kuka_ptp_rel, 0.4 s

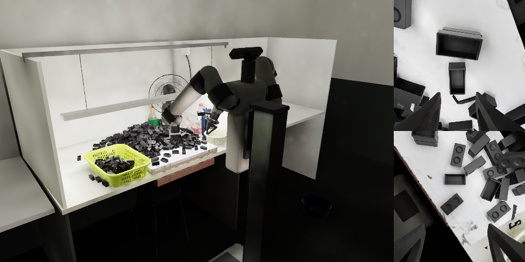R joints -62 55 -80 -96 50 31 -21, 444 -180 118, 24 35 -91, 84 -55 1, 68. L joints -42 14 -55 -74 -42 13 -78, 506 23 53, -1 0 -100, -85 52 1, 37. Camera -848 990 753, 72 -60 -34, -64 -77 0

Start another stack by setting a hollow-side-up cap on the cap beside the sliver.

R: GRIP(69.4)
L: PTP_REL {A1 0.10, A2 0.02, A3 -0.15, A4 -0.12, A5 -0.01, A6 0.14, A7 0.11}
L: GRIP(37.8)
